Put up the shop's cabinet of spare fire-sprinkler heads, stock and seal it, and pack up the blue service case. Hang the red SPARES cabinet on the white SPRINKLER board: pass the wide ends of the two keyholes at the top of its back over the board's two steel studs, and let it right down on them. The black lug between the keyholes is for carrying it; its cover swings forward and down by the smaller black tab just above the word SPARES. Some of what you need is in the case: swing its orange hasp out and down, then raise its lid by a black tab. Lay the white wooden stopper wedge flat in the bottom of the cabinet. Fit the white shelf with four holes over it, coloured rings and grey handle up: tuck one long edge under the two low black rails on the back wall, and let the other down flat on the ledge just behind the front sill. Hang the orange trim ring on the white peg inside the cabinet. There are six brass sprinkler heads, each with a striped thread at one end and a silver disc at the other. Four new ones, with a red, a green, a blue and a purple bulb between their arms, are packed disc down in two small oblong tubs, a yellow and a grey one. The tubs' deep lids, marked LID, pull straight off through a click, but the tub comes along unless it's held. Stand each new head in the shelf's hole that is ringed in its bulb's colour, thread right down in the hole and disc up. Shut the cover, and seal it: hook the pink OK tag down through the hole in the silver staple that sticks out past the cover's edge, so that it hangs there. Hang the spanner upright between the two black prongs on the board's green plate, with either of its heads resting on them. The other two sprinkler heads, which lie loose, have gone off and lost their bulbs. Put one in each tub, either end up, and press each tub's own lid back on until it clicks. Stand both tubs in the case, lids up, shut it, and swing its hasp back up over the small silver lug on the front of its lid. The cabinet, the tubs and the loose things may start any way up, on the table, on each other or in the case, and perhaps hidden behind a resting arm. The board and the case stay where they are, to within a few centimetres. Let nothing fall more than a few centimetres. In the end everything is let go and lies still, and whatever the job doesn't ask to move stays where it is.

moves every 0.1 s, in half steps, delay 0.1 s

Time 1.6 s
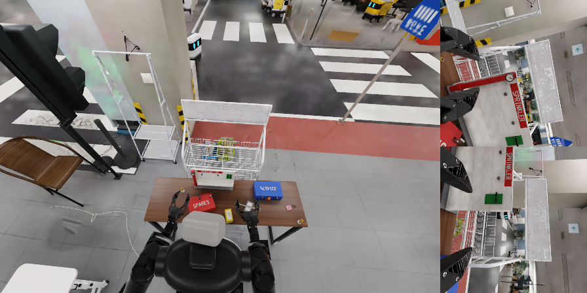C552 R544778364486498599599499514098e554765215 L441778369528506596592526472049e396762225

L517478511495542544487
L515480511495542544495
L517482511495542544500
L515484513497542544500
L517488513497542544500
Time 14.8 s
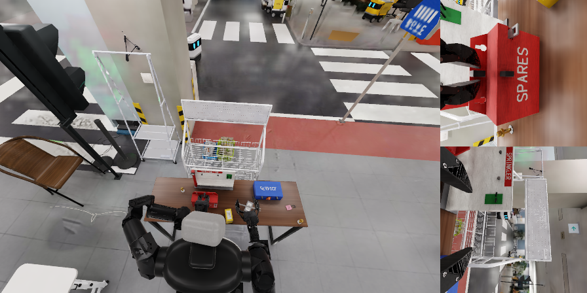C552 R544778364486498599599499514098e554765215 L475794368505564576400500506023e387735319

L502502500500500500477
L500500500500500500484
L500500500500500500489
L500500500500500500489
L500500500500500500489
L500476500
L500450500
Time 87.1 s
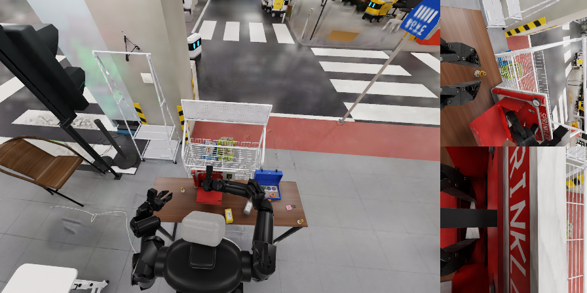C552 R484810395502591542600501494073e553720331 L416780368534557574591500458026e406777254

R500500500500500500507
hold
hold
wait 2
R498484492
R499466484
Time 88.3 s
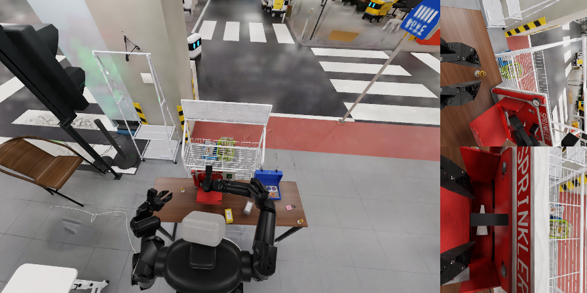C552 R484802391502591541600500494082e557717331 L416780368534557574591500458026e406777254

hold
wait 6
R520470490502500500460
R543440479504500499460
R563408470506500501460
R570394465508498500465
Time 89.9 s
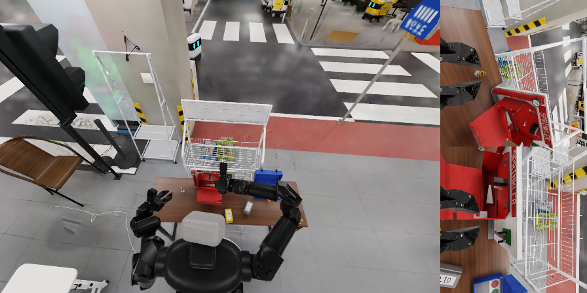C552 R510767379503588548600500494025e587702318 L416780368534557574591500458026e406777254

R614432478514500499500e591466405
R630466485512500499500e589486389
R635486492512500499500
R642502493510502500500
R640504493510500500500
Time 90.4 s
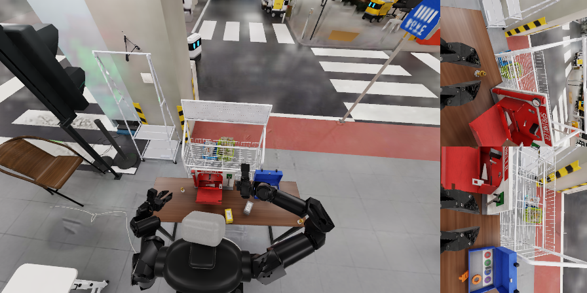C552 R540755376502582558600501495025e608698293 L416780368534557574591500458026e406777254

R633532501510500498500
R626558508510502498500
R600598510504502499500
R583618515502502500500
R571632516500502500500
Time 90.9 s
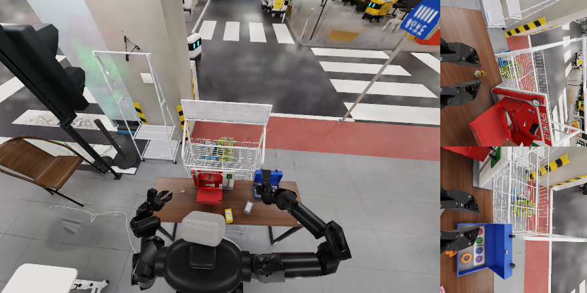C552 R570767379503575566600500495025e616703271 L416780368534557574591500458026e406777254

R573632515502502500500
R571634516
R570636514500500500500
R571632516502502500500
R572632513502502500500
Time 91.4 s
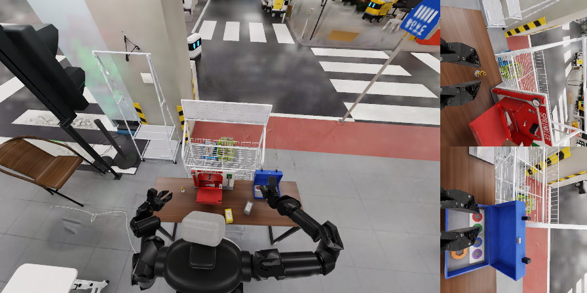C552 R587796387503571570600501495025e616709272 L416780368534557574591500458026e406777254

R557610510e489546527
R548590504e490544520
R524552499
R509524494
hold
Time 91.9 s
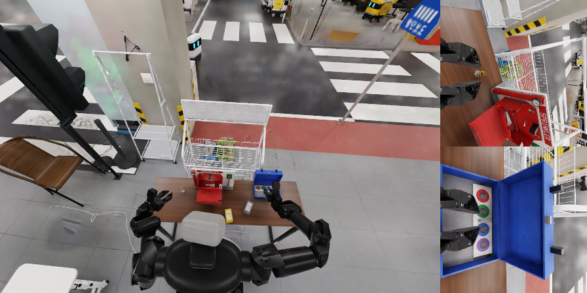C552 R598816389504571570600500494025e614717278 L416780368534557574591500458026e406777254

hold
R498502498
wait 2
R501516514
R502528530
R501530533
R503528526
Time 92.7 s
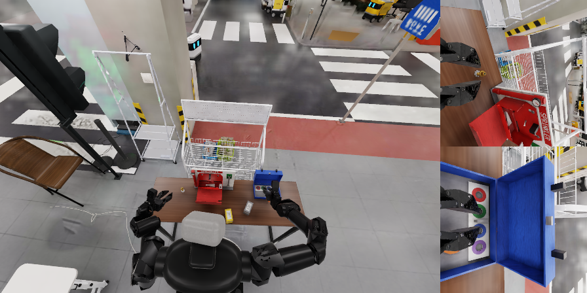C552 R598819393503571570600501495025e612719282 L416780368534557574591500458026e406777254

R504524520
R503522516
R504514507
R502506500
R502502498
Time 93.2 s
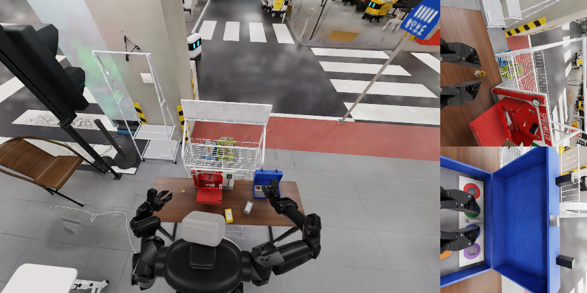C552 R598823398503571570600501495025e609722287 L416780368534557574591500458026e406777254

hold
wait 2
R502502498502500500475
R502502500502500500475
R500502498500500500482
R500502498500500500495
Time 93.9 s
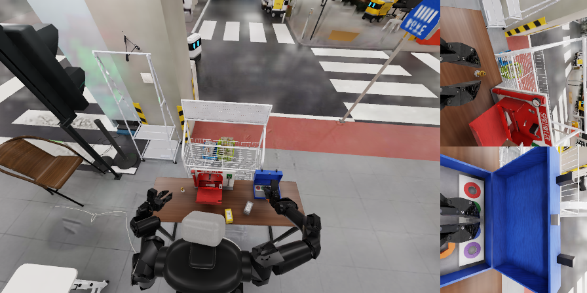C552 R599824398503570571600501495006e610722286 L416780368534557574591500458026e406777254

R500502498500500500495
R500500500500500500495
R499478494
R498456490
R499440494
R498436500
R498460502
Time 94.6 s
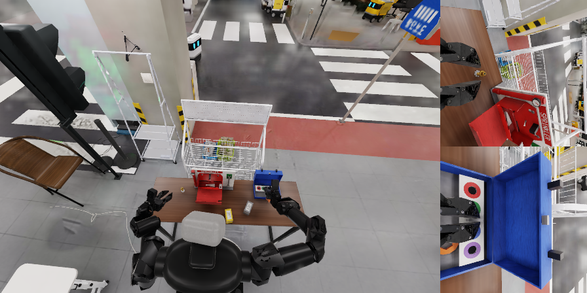C552 R598817394504571570600500495006e612719283 L416780368534557574591500458026e406777254

R499480506
R499492506
R501494506
R501494506
R501496504
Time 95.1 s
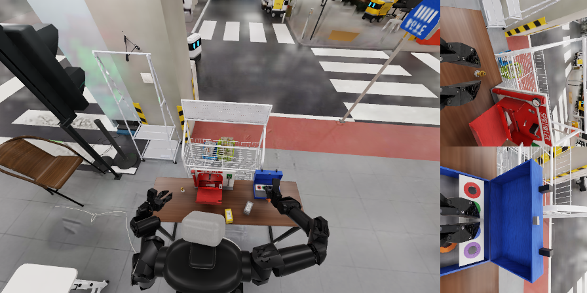C552 R598814394503571570600501495006e613717281 L416780368534557574591500458026e406777254

hold
hold
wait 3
R475486477
R449470453498500502495
R420456431497498507495
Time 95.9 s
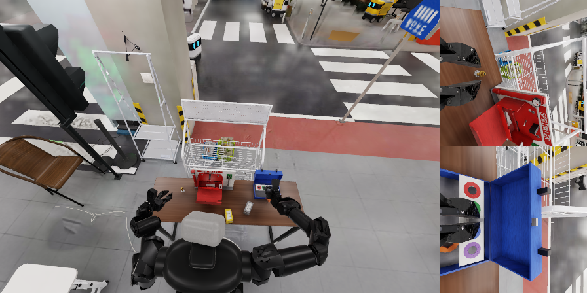C552 R596812392504571571600500494006e614716279 L416780368534557574591500458026e406777254

R408446421497498507495
R400444415495496507495
R398442413495496507495
R398442415497498507495
R396446415497498507495
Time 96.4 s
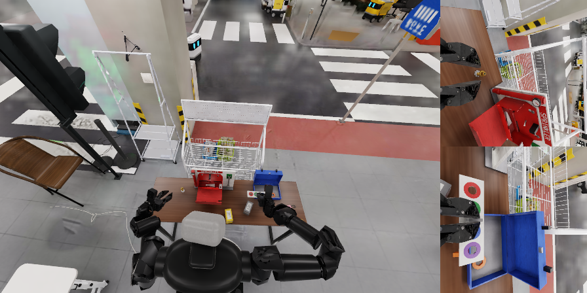C552 R575798372501573568600505494006e617710267 L416780368534557574591500458026e406777254

R383458430497496507495
R372470445496496509495
R359488462494496511495
R357500471494496509495
R353506474494496509495
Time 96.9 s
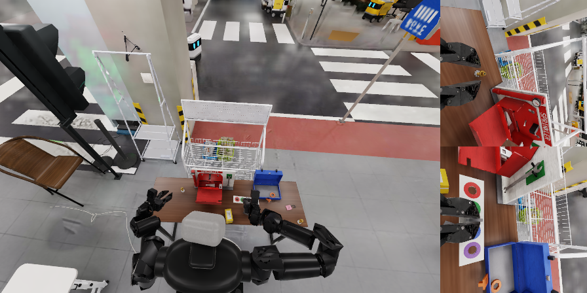C552 R546790359497575567599510494006e615713272 L416780368534557574591500458026e406777254

R353506474494496509495e452584594
R355508492492496510495e436592595
R357508512492498512495
R373506547496498511495
R382506570496498509495
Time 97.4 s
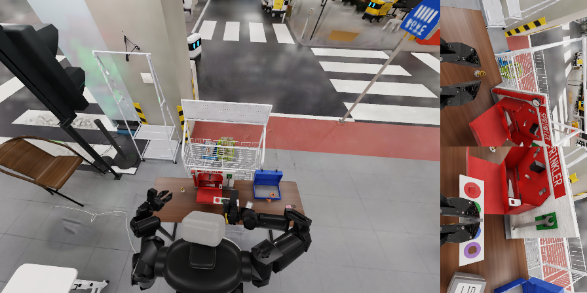C552 R511791359490577562598518494006e600730297 L416780368534557574591500458026e406777254

R395502585495500507495
R395498585497500507495
R417500571499500504495
R434500555499498504495
R467500529
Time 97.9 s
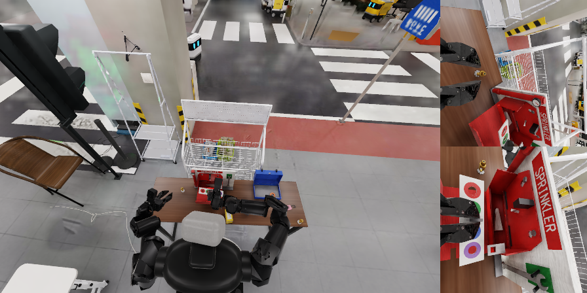C552 R486792377484579560597524494006e580736315 L416780368534557574591500458026e406777254

R490500510
hold
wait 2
R501502512498500500495
R502502528494498501495
R504496540494498501495
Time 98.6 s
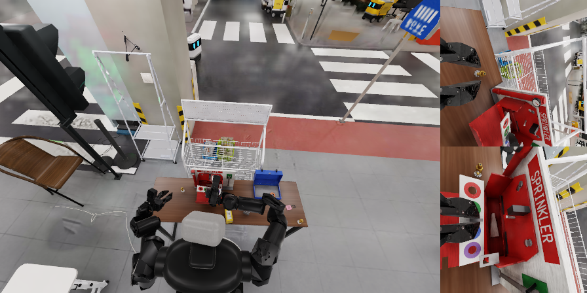C552 R484792381483580558597524495006e576735318 L416780368534557574591500458026e406777254

R507494543496500499495
R503502534496500493495
R500508529497500484495
R499506515498500488495
R498508511498500488495
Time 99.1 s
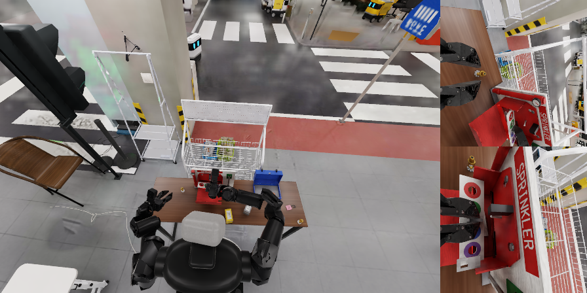C552 R484793389487583555598519494006e571732322 L416780368534557574591500458026e406777254

R500514510497500486495
R496512511499500484495
R500510508499500488495
R499508506498500490495e479478515
R502510508498500488495e475474517
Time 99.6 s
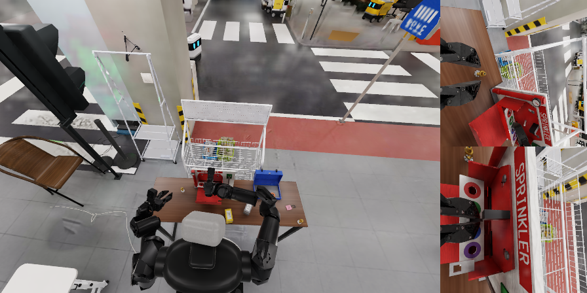C552 R484796391497585553599508494006e565730325 L416780368534557574591500458026e406777254

R499508515501500485495
R500508508500500490495
R500504502
hold
hold
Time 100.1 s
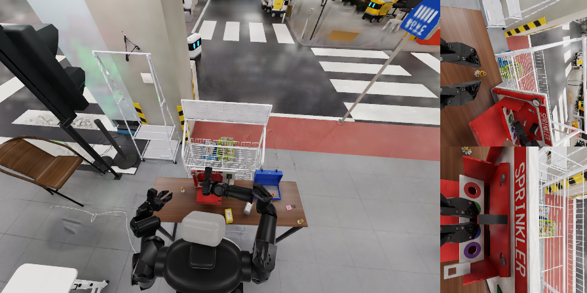C552 R484797393502585553600501494006e560727328 L416780368534557574591500458026e406777254

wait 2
R501504506
R501506512
R500504510
R499506506
R498508509
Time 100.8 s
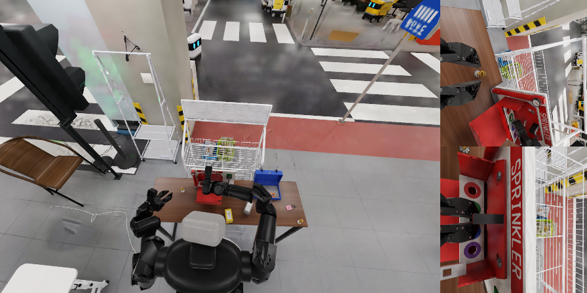C552 R484798395503585552600501494006e560726328 L416780368534557574591500458026e406777254

R500510508504500499495e495490505
R499508506508500498495e498492502
R500506502516498499495
R500506498522498499495
R499506496522500499495
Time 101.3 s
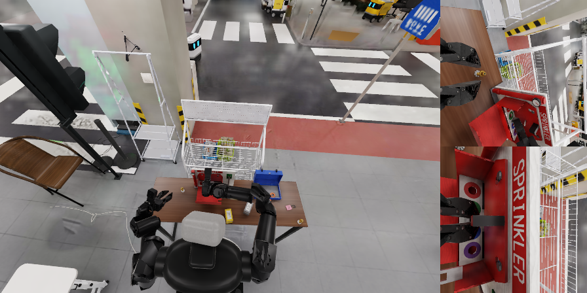C552 R484799396503580560600500494006e559726328 L416780368534557574591500458026e406777254

R499506496522500499495
R501504496514500499495
R502504498
R500502500
hold
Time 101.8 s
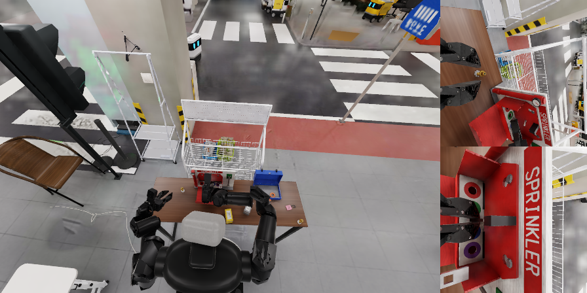C552 R484800396504572569600500494006e560730327 L416780368534557574591500458026e406777254

R502502500500500500514
R502502500500500500514
R500502498500500500512
R500502498498500500505
hold
hold
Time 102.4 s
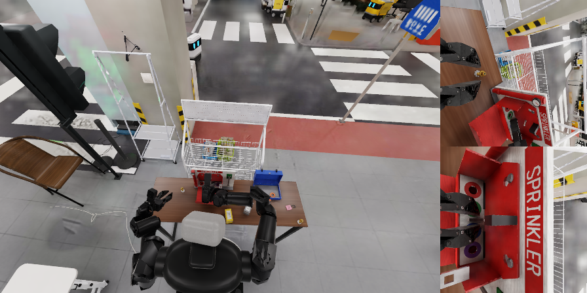C552 R484800395504573569600500494018e560730327 L416780368534557574591500458026e406777254

hold
hold
R499484488
R499472474
R496466470
R494468471
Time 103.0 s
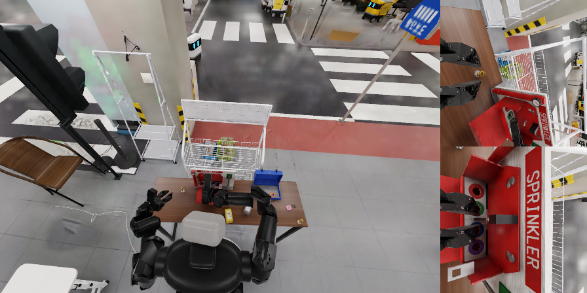C552 R484797392504573568600500494018e561729327 L416780368534557574591500458026e406777254

R497480484
R497492495
hold
hold
hold
R509464486500502500540
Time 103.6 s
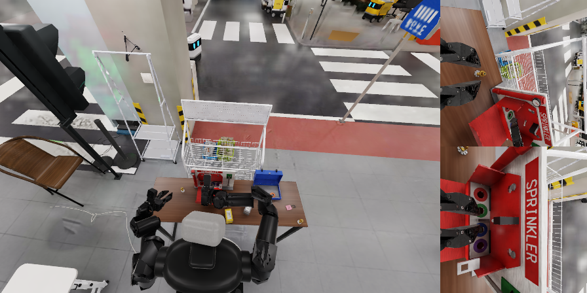C552 R483794389504573569600500494018e563728327 L416780368534557574591500458026e407777254

R517430472498502500540
R518392461496500503533
R523376452496498503516
R535370452496498503506
R547376453496498501500e555370490
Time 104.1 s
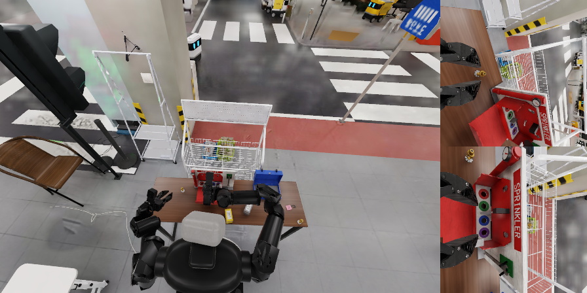C552 R489774380504576565600500493058e572719325 L416780368534557574591500458026e407777254

R583400466496500499500e582388464
R609428473492498500500
R631464481488500501500
R637480490490502502500
R641496491488502501500
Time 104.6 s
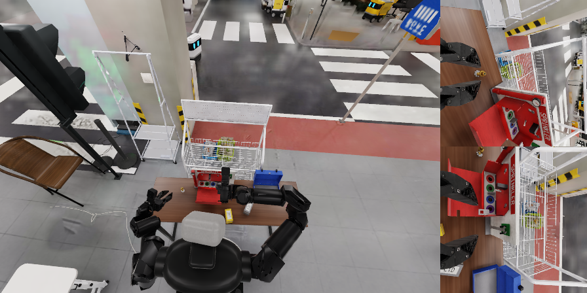C552 R514756371503582557600500494059e593699312 L416780368534557574591500458026e407777254

R641496491488502501500e579486391
R642496493488504502500
R643498492488504501500
R643500492486504501500
R643498492486504501500
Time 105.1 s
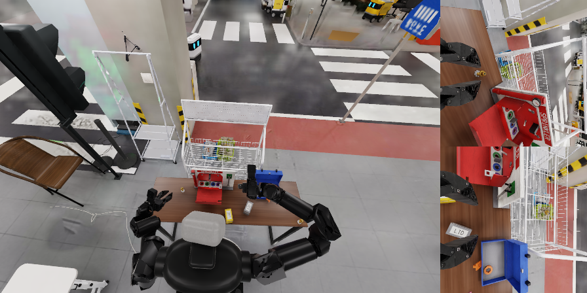C552 R549756368503588547600500494059e611698287 L416780368534557574591500458026e407777254

R643498492486504501500
R643498492486504503500
R642508495488504502500
R642516497488504501500
R618556506488504501500
